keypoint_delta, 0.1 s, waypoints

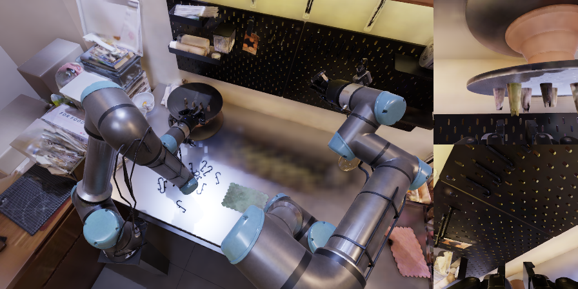R 341 584 652, -27 49 83, 56 78 -28, 23. L -84 852 771, 37 29 88, -92 0 38, 27. Camera 1038, 0 83 56, 100 0 0

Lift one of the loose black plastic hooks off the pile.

R500499500492501498508501502 L498494496504499499495499502
